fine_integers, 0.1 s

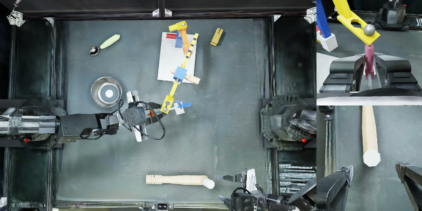R -213 -196 115, 1 71 -70, 100 -2 -1, 54. L 41 -10 169, 20 -92 -34, -98 -21 -2, 9. Camera 1 -7 855, 8 2 -100, 0 -100 -2
-21312,-19562,11454,-17743,-17302,-7318,5448,4103,-1005,16929,16368,-13440,11668,911

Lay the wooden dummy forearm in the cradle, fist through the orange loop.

-21358,-19462,11281,-17680,-17327,-7350,5534,4103,-1002,16925,16376,-13438,11669,0
